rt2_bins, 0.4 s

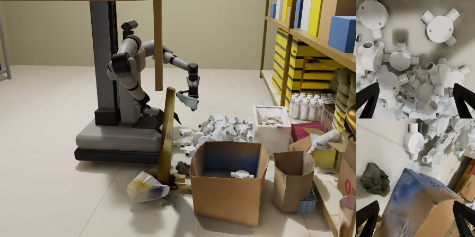R 252 -172 219, 64 18 -74, 65 39 65, 89. L 325 234 212, 0 -3 -100, -10 99 -3, 89. Camera 462 -1811 885, -11 93 -34, 99 11 0

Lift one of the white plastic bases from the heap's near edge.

0 132 134 126 125 119 131 3 112 145 87 129 138 135 3
